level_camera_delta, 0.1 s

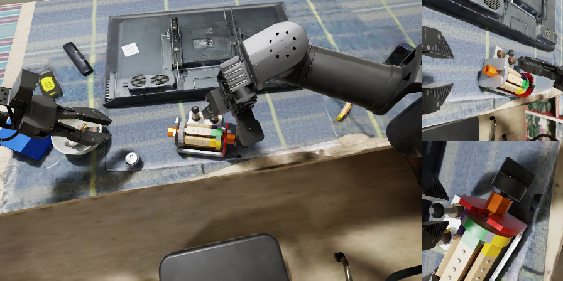R 13 613 352, -14 94 31, -91 0 -41, 31. L -279 548 263, 70 70 13, 18 0 -98, 38. Camera 691, 0 92 39, 100 0 0

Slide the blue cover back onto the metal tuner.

R504475500497504502501 L467499504497487503501
